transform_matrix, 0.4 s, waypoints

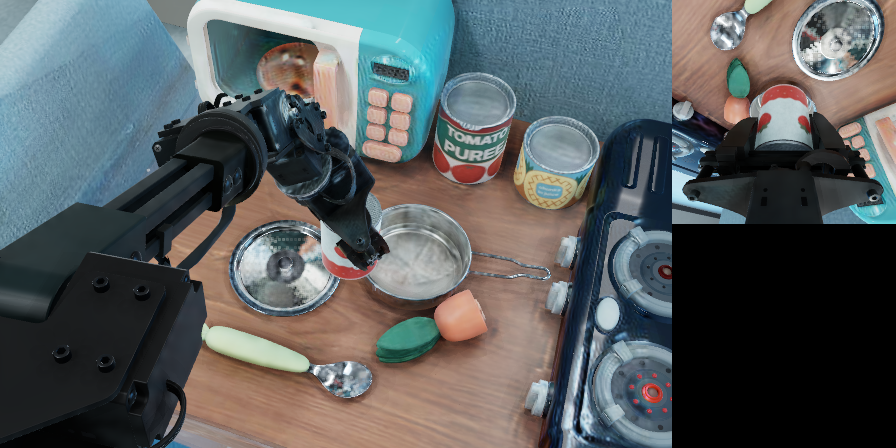R 341 19 109, 29 -24 -93, 57 82 -4, 43. Camera 13 -113 627, 52 22 -82, 40 -92 0
matrix: -0.772 0.566 0.290 0.341 0.514 0.824 -0.240 0.019 -0.375 -0.036 -0.926 0.109; gripper: 0.043

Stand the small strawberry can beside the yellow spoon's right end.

matrix: -0.585 0.777 0.231 0.272 0.712 0.629 -0.313 -0.060 -0.388 -0.019 -0.921 0.106; gripper: 0.032
